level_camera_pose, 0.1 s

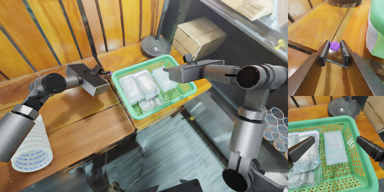R 181 420 380, -24 70 67, 94 0 34, 81. L -100 534 410, 52 55 66, 79 0 -62, 19. Camera 559, 11 87 49, 99 -12 0
R545605345476570567594500534081 L475634353552555566579500438019

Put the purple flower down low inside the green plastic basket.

R545606345476571567594500534080 L473632353552554566579500438016
